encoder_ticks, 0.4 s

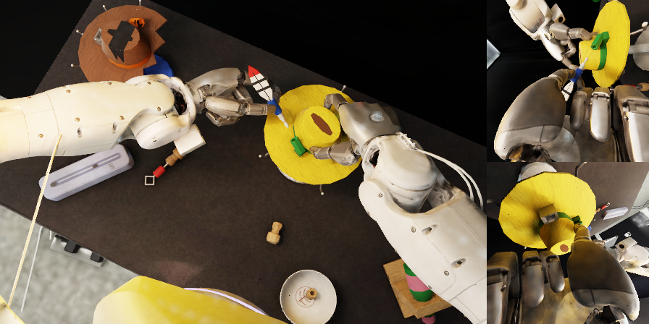R joints 101 -32 -22 89 -70 6 -22, 519 2 198, -4 35 -94, -100 -9 1, 74, tips -53 -52 198, -54 -142 201, -22 -78 100, -2 -81 93, 16 -87 81. L joints 99 -55 -33 97 -2 -8 8, 506 105 245, 9 -99 -12, 76 15 -64, 10, tips -39 85 186, -39 109 193, -20 79 100, 0 81 94, 18 85 83. Camera 246 37 955, 20 10 -98, 45 -90 0
3192,1688,1799,3059,1256,2115,1794,74,-53,-52,198,-54,-142,201,-22,-78,100,-2,-81,93,16,-87,81,3178,1422,1668,3146,2025,1957,2139,10,-39,85,186,-39,109,193,-20,79,100,0,81,94,18,85,83

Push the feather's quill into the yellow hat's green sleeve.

3192,1688,1799,3059,1256,2115,1794,31,-53,-52,198,-54,-142,201,-22,-78,99,-2,-81,93,16,-87,81,3166,1433,1669,3152,2025,1938,2149,0,-39,85,187,-39,109,193,-20,79,100,0,81,94,18,85,83
